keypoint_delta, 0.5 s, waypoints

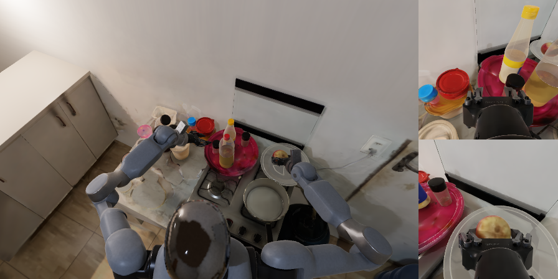R 354 1195 711, -8 70 71, 99 0 11, 81. L -35 1147 797, 64 65 41, 58 -6 -81, 55. Camera 1422, -2 82 57, 100 2 0

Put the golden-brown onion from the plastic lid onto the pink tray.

R500501499542502503461502494 L529519564478521499490521478
